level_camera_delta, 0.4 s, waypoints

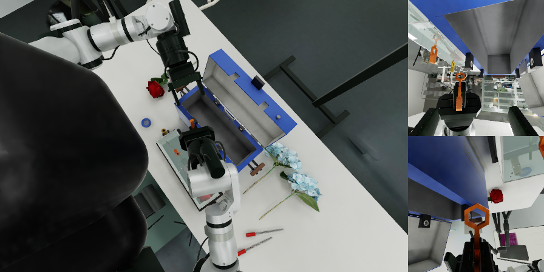R -37 639 167, -25 66 70, -96 -6 -28, 5. L -49 612 277, 32 57 -76, 90 6 43, 82. Camera 894, 0 98 22, 100 0 0

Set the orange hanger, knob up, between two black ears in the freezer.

R500500500500500500495 L502474434503517503501
